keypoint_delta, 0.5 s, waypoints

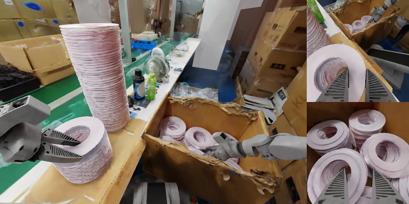R 332 712 437, -38 83 41, 75 1 66, 75. L -243 367 230, 44 85 29, 52 3 -86, 50. Base. Camera 543, 1 59 81, 100 -2 0

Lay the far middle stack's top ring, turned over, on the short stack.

R497508499498501499505499505 L502506500495500506506502488 B500500500
